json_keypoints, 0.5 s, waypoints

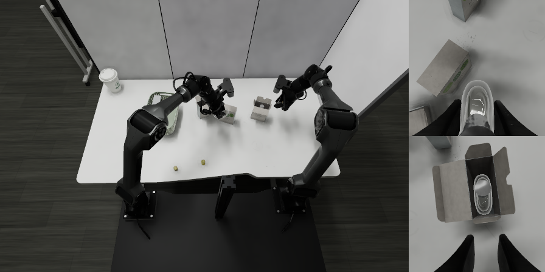R 390 -299 151, 19 36 -91, 89 -45 1, 21. L 350 -42 166, 9 -45 -89, -98 -19 0, 28. Camera -197 49 934, 48 -1 -88, -3 -100 -1
{"right": {"points": [367.1, -342.3, 260.7, 371.3, -289.8, 150.9, 407.9, -308.1, 151.2]}, "left": {"points": [339.9, 11.7, 273.3, 326.5, -46.7, 166.6, 373.8, -37.3, 166.4]}}

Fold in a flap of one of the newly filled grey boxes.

{"right": {"points": [367.1, -341.9, 260.7, 371.5, -289.6, 150.9, 407.6, -307.6, 151.2]}, "left": {"points": [393.8, 55.4, 278.5, 396.1, -2.6, 171.8, 431.2, 11.5, 171.6]}}
